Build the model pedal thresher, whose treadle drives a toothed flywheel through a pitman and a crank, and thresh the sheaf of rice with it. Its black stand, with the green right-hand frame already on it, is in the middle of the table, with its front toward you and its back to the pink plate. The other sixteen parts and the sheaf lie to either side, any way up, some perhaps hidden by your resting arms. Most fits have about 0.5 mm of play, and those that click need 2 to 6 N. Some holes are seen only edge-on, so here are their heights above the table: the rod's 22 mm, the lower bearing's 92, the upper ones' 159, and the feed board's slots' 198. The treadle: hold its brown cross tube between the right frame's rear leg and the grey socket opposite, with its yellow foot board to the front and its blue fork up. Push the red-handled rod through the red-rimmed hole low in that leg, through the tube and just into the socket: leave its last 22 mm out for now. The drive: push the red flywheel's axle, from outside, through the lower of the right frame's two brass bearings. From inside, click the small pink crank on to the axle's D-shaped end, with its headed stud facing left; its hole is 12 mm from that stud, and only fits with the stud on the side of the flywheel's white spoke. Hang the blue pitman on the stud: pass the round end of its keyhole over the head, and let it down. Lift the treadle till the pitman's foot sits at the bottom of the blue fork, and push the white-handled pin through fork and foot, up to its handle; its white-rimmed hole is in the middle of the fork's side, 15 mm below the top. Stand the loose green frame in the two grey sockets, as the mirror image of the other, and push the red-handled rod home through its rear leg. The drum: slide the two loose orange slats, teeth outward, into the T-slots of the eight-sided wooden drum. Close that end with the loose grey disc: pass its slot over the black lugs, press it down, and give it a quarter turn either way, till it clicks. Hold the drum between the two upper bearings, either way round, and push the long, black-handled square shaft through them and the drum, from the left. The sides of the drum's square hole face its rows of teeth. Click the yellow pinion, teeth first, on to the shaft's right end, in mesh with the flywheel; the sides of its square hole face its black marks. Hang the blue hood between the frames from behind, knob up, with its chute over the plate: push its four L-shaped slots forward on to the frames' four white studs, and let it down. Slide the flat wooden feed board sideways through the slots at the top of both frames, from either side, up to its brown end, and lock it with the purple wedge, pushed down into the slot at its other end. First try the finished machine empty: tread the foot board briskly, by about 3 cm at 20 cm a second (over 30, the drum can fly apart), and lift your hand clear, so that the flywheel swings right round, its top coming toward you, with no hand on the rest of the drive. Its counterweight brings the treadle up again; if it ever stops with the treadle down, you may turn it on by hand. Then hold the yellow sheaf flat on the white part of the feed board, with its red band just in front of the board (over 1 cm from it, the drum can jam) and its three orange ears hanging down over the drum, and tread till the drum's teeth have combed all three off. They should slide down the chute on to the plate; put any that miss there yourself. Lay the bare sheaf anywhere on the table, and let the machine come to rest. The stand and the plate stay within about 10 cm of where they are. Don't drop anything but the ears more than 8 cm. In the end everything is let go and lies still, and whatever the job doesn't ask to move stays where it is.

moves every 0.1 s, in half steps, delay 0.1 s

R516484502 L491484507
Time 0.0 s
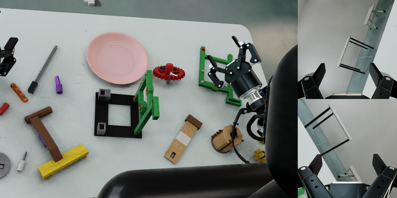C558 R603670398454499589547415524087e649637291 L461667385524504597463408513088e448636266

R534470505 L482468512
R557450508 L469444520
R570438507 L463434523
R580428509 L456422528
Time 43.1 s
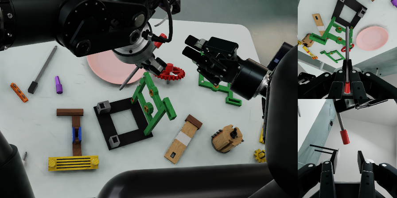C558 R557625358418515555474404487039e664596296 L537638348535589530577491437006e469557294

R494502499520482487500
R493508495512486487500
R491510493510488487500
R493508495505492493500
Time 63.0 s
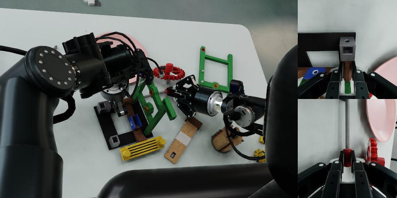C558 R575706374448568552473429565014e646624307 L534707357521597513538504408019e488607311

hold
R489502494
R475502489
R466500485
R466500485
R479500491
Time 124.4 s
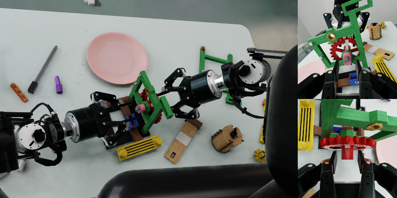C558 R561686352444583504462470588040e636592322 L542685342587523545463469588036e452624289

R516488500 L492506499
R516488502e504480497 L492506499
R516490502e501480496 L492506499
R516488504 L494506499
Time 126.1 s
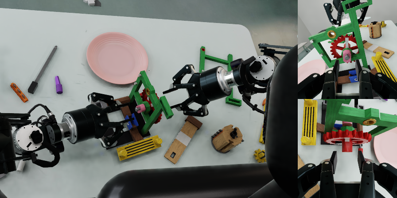C558 R565682352444583504462470588040e638587320 L541686342586524545463470588037e451623288

hold
L479502503496494503500
L459506507491486505500
L439506506489482509500
L431508505488478511500
L445504505491482509500
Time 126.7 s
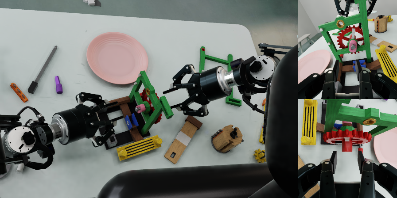C558 R565682352444583504462470588040e638587320 L530688343578533553453474584037e447620285

L445504501489484507500
L436504499487482508500
L437506502489482509500
L437502500489482509500
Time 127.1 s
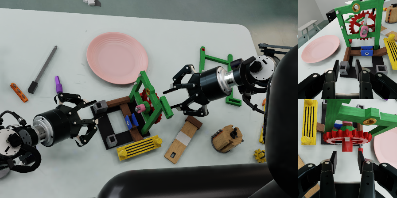C558 R565682352444583504462470588040e638587320 L518690343569542559444478580037e441614281

L432504497485480510500
L438502498487482508500
L440500496487482508500e480476471
L435502491485480510500e478474469
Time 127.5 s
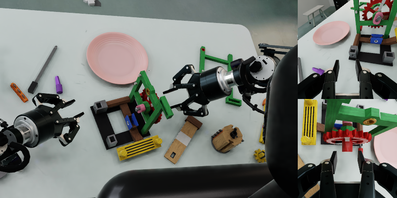C558 R565682352444583504462470588040e638587320 L504691343557553563435482574037e437609276

L443500492487484506500
L443502492485484506500
L435502491481482507500
L445498492485486506500
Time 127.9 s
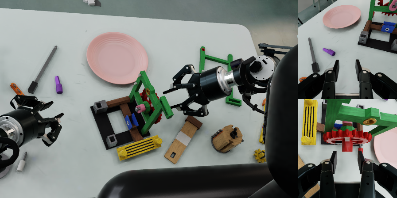C558 R565682352444583504462470588040e638587320 L491693340545564562426487566037e434604271

L444498494485486504500
L438502494479482503500
L444500496483484504500
L443498500485486504500
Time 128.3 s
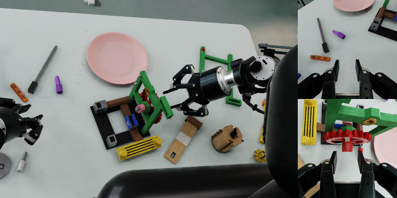C558 R565682352444583504462470588040e638587320 L479694338536574558419493559037e432599268

L434502497481484504500
L439500502485484504500
L439502500485484504500
L436504497484482502500
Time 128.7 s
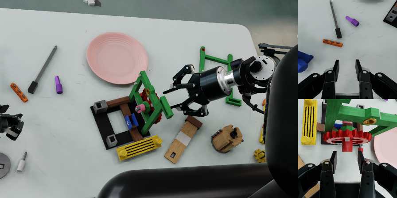C558 R565682352444583504462470588040e638587320 L467696337528582551413498550037e432596267

L437502502486484502500
L437502500486484502500
L432502497483480504500
L434502497485480504500
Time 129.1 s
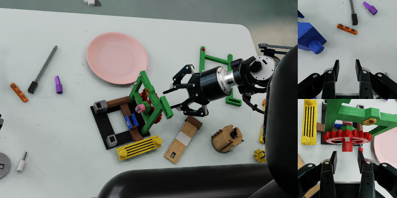C558 R565682352444583504462470588040e638587320 L453698335519588543407502538037e432594266

L438502496488482502500e499504494
L433504491486480502500e499506494
L433506487485480504500
L445504487489484505500
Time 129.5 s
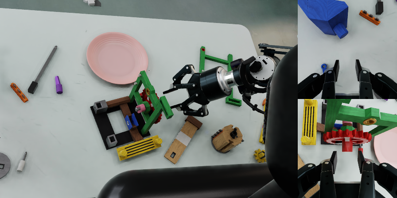C558 R565682352444583504462470588040e638587320 L439699333511593535403503524037e431595266

L459502490492486503500
L465502491492488501500
L473502494494492501500
L482502498496494501500
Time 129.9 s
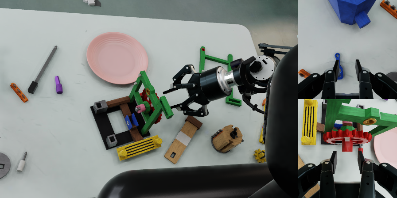C558 R565682352444583504462470588040e638587320 L431700330507595530401502515037e432595266

L486500498
L488500496498496500500
L486500496498494502500
L488500496
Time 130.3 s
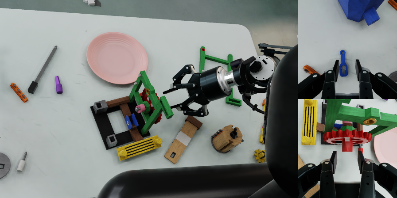C558 R565682352444583504462470588040e638587320 L428700329505596528401502512037e432595267

L488500496498496500500
L487500494496496499500e503492510
L492500497e503492510
L499496506
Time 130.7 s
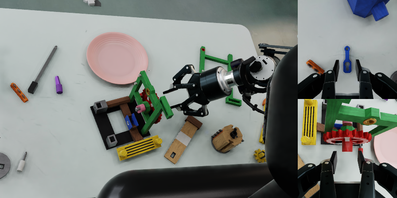C558 R565682352444583504462470588040e638587320 L425701328504597526400502509037e432594268

L505498507
L503500504
L502500502
L502498502
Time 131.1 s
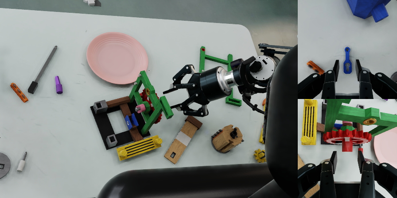C558 R565682352444583504462470588040e638587320 L426700328504596526400502509037e432594268

hold
hold
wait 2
L500516502
L499530506
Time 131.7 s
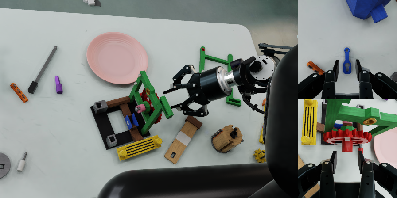C558 R565682352444583504462470588040e638587320 L426701329504596527400502509037e432595269

L501526504
L502522502
L501522504
L502522502
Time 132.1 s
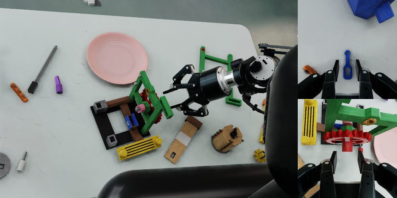C558 R565682352444583504462470588040e638587320 L426706330504596527400502509037e433598271

L502518502
L500512500
L500512500
L500514502
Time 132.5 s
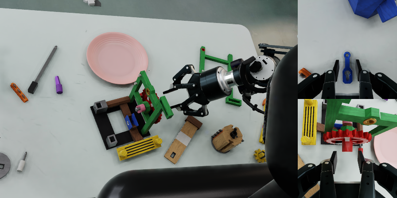C558 R565682352444583504462470588040e638587320 L426708331504596527400502509037e434600273

L502518502
L502512502
L500506500500500500463e505498511
L498502500500498500463e503494508
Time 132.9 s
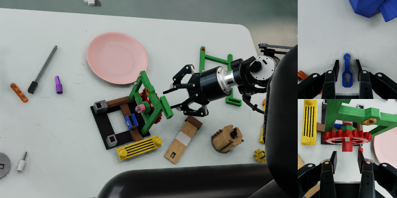C558 R565682352444583504462470588040e638587320 L427711331504596527400502509024e435602274

L498498502500500502476
L500500502500500502491
L502500500500500500491
L500500498500500500491
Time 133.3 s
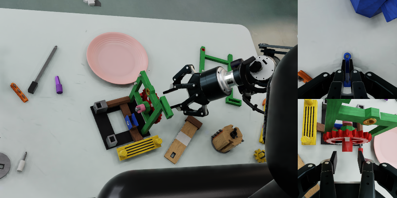C558 R565682352444583504462470588040e638587320 L426710331504596527400501509010e435601275

L500500498
hold
hold
hold
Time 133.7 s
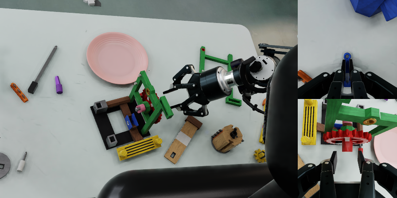C558 R565682352444583504462470588040e638587320 L426711331504596526400502509010e435600274

L500476502
L502452500500504500491
L510458503499514504491
L518476502499522506491
L528490502499530508491
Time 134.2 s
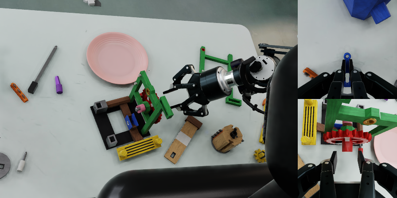C558 R565682352444583504462470588040e638587320 L428704331504597525402499518010e434596273

L528494502499534510491
L532496502499536510491
L532496504499538510491
L530496504499538510491
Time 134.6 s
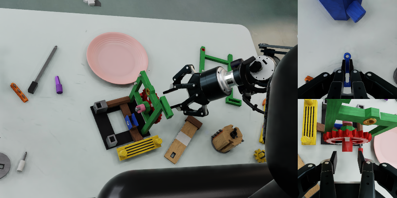C558 R565682352444583504462470588040e638587320 L433703331502597523410492542010e434593274

L530494504500538512491
L528496504500538512491
L527496506500538512491
L525496505500538512491
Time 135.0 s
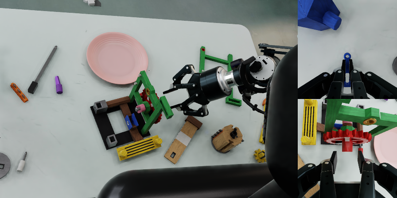C558 R565682352444583504462470588040e638587320 L438702331499597523426484565010e435592276

L525496505502538512491
L524496505502536512491
L523496507502536512491
L523494509504536515491
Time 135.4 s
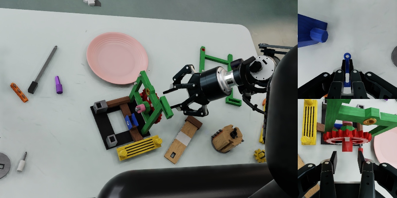C558 R565682352444583504462470588040e638587320 L442701332496597525448477582009e436590278

L523494509504538515491
L525496509504538515491
L525496511504536513491
L527496510504536513491
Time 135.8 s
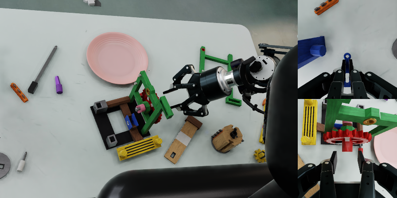C558 R565682352444583504462470588040e638587320 L446700334493595530474469592009e437589280

L525494511506536515491
L527496512506536515491
L529496512506536513491
L531494512506536513491
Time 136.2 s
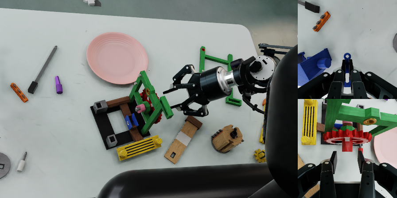C558 R565682352444583504462470588040e638587320 L451700336492593536502464593009e439588282

L530494514508536513491
L532494514510538513491
L533496512508536515491
L535496511508532513491
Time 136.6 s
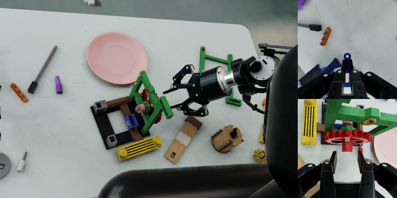C558 R565682352444583504462470588040e638587320 L457698339493590544530460587009e441587285

L533494512509530509491
L525496507507524507491
L519496507505518507491
L518498504503514504491
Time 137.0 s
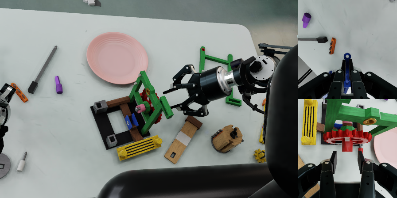C558 R565682352444583504462470588040e638587320 L462697341496587549547458578009e443587287

L517498506503512504491
L515498506505512505491
L517496506505514505491
L514498502503512504491
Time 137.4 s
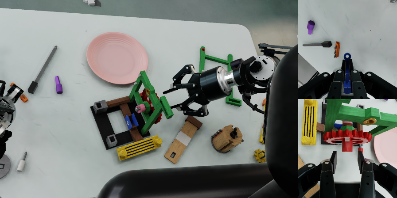C558 R565682352444583504462470588040e638587320 L465697342498585552555457572009e444587289

L508498503502506502491
hold
hold
hold
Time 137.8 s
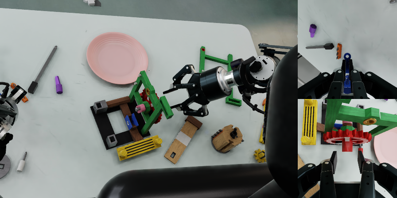C558 R565682352444583504462470588040e638587320 L466697342498585553557457570009e445587290

L520498505505516505491
L537494511511530510491
L549492511515534510491
L551492511515534510491
L556494506515536510491
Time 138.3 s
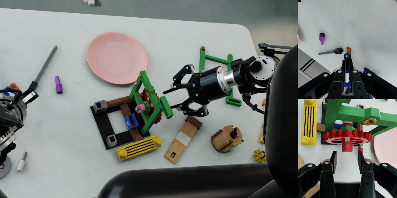C558 R565682352444583504462470588040e638587320 L474695345505579561574456551009e447588293

L555492508517536510491
L558492504517534508491
L560492504517534506491e511518512
L561494500517534506491e507522507
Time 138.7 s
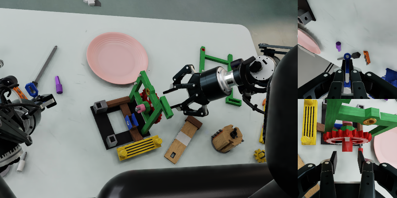C558 R565682352444583504462470588040e638587320 L486693347517571568587456523009e451590297

L556494502517532506491
L559494500517532506491
L558492502519530507491e476542481
L553492499522528505491e477544479
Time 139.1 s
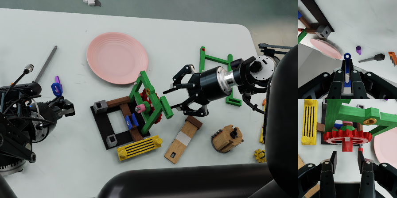C558 R565682352444583504462470588040e638587320 L500690347532562572591460494009e451595297

L551492497522528503491
L551494497522528503491
L557492498522528503491
L553494495522528503491
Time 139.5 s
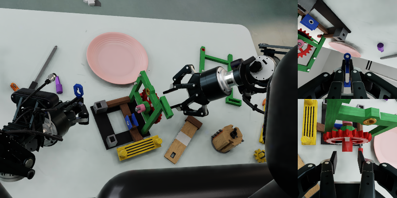C558 R565682352444583504462470588040e638587320 L511688347546551573588465468009e449603294

L553494495524530503491
L549496495525528505491
L549496495525528505491
L545498492524528503491
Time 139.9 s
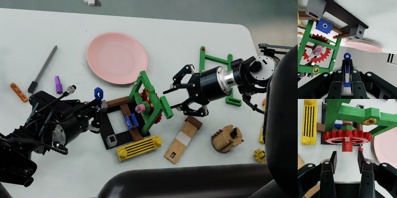C558 R565682352444583504462470588040e638587320 L522686346561540569579477444009e450609294

L543500492524528503491e503536490
L540504491524526505491
L535506493524526505491
L533508492525528507491e507534491
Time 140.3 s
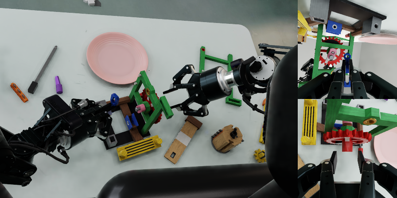C558 R565682352444583504462470588040e638587320 L531686344573530561566491425009e452615293

L527512494525528507491
L521518497523526509491
L519520496523526509491
L512518500521522509491e504532484
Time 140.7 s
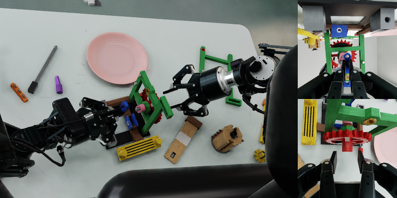C558 R565682352444583504462470588040e638587320 L537689342583525549548510413009e454620292

L504520501517516508491
L507514505509510505491
L511506506
L515502506502502500491e500518486
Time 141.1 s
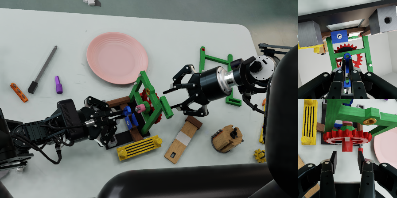C558 R565682352444583504462470588040e638587320 L538691343586525544540518410009e455625290

L513502508e498520482
L511502508502500500491
L510504503
L506502503
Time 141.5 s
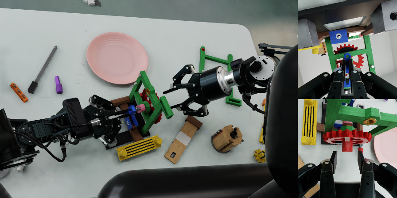C558 R565682352444583504462470588040e638587320 L541692343587525543539520410009e456628289

Le497506492
Le495506491
hold
L496502499
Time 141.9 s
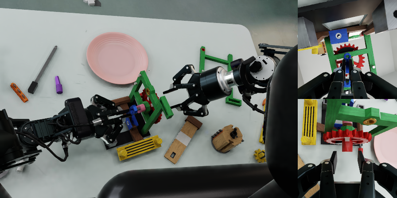C558 R565682352444583504462470588040e638587320 L541692344587525543539520410009e456628288

hold
hold
hold
hold
